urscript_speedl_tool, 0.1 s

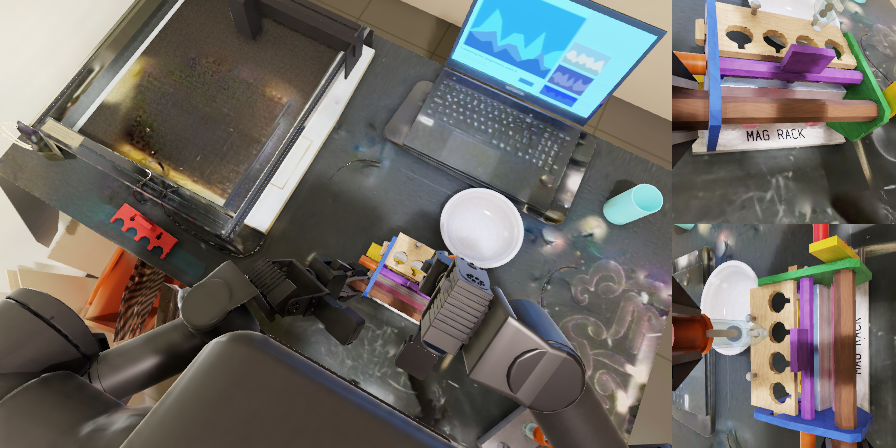R 190 674 123, 24 87 43, -87 0 49, 26. L 37 806 115, 63 76 16, -42 51 -75, 31. Camera 899, 0 96 28, 100 0 0

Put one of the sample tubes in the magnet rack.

speedl(in_tool([0.038, 0.003, 0.062, 0.00, 0.00, 0.00]), a=5) # right
rq_move(255) # right
speedl(in_tool([0.000, 0.000, 0.000, 0.00, 0.00, 0.00]), a=5) # left
rq_move(255) # left
